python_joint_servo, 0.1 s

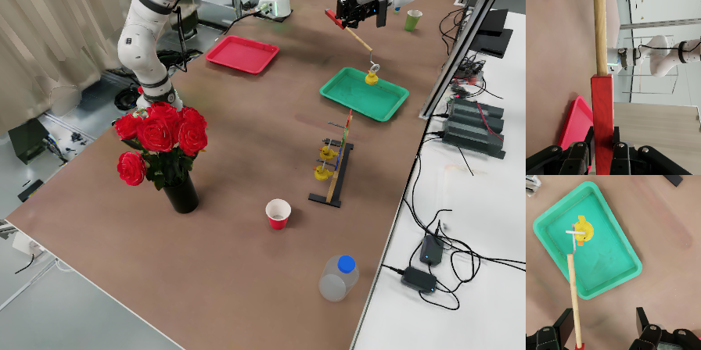R joints 35 37 -7 -56 16 96 67, 610 -96 359, -5 20 -98, -63 -77 -13, 68. L joints -5 49 -19 -75 -50 79 37, 493 122 249, -70 -68 -22, -16 -15 98, 21. Camera 860 -1144 865, -31 50 -81, 87 50 -3
right.servo_j([0.607, 0.649, -0.130, -0.972, 0.279, 1.673, 1.175])
right.gripper.move(0.068)
left.servo_j([-0.081, 0.850, -0.335, -1.314, -0.871, 1.385, 0.638])
left.gripper.move(0.021)

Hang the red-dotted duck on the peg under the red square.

right.servo_j([0.648, 0.708, -0.165, -0.880, 0.191, 1.613, 1.235])
left.servo_j([-0.063, 0.617, -0.354, -1.730, -0.929, 1.559, 0.838])
left.gripper.move(0.000)
